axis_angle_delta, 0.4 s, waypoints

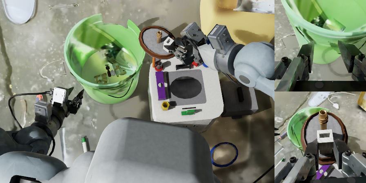R 452 -8 558, 39 66 -65, 86 -51 -1, 22. L 344 279 321, 78 -16 -60, -10 -99 13, 38. Camera -5 9 1450, 32 5 -95, 16 -99 0

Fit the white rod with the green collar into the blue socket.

right position: 0.0 0.0 0.0; gripper: 0.0
left position: -8.2 -0.3 -12.6; rotation: 0.00 0.89 0.45 27.6; gripper: 3.8
